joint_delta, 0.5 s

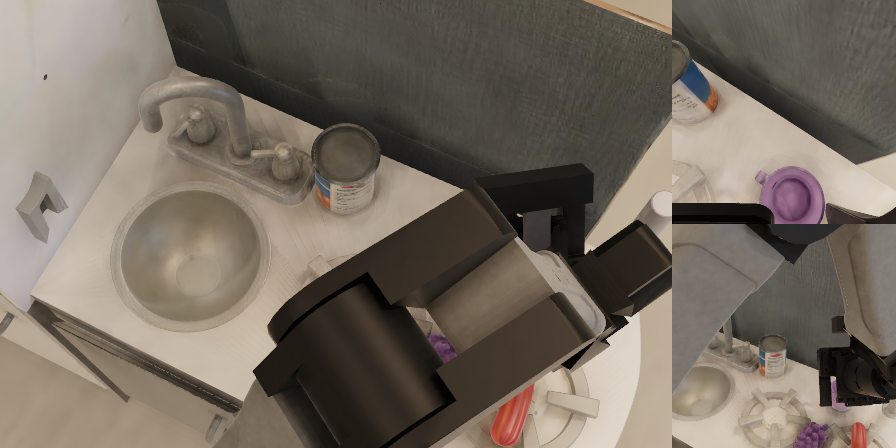R joints -30 132 68 -6 -42 -58, 400 -131 38, 55 45 -70, 60 -80 -4, 74. Camera 76 -126 883, 33 17 -93, 46 -89 0

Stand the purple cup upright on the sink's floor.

R500501504515511501500
